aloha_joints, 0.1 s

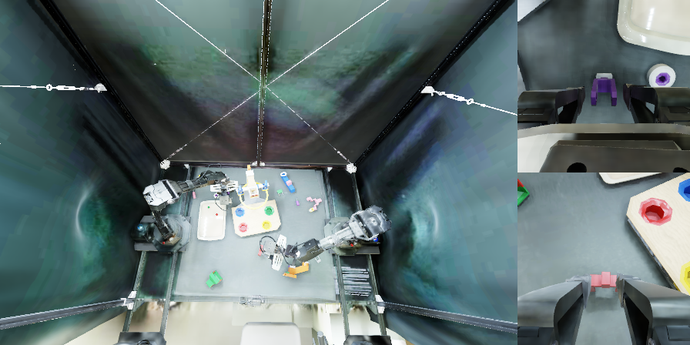R joints 24 2 32 123 -32 -95, -89 -34 117, 19 66 -72, 96 -27 -1, 21. L joints 40 14 23 0 53 121, 244 184 32, 0 -1 -100, -14 99 -1, 40. Camera -218 19 1240, 44 -2 -90, 1 -100 2
[0.696, 0.239, 0.401, -0.002, 0.920, 2.112, 0.64, 0.414, 0.036, 0.558, 2.138, -0.565, -1.661, 0.35]

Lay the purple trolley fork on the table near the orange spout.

[0.694, 0.239, 0.402, 0.000, 0.920, 2.113, 0.56, 0.414, 0.036, 0.558, 2.138, -0.565, -1.661, 0.36]
